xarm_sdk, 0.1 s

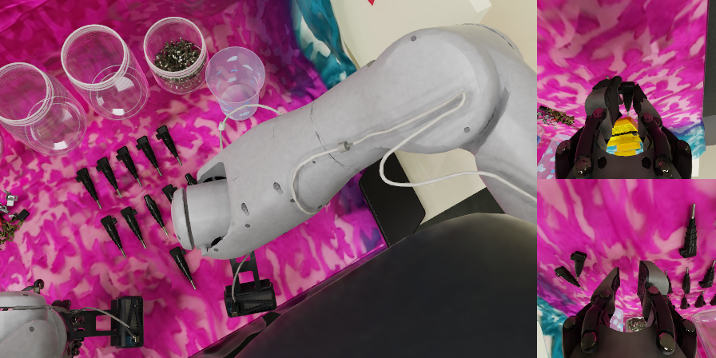R 323 17 47, 0 0 -100, 32 95 0, 24. L 305 288 49, 0 0 -100, -90 43 0, 14. Camera 195 22 1050, 17 -10 -98, -49 -87 0
right.set_servo_cartesian([322.8, 16.6, 46.7, 179.9, 0.2, 161.5])
right.set_gripper_position(166)
left.set_servo_cartesian([305.5, 287.7, 49.2, 180.0, 0.1, -115.8])
left.set_gripper_position(95)

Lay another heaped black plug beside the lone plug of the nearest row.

right.set_servo_cartesian([320.2, -11.9, 49.6, 179.7, 0.0, 155.3])
right.set_gripper_position(196)
left.set_servo_cartesian([305.5, 283.0, 51.8, 179.9, 0.1, -109.0])
left.set_gripper_position(0)
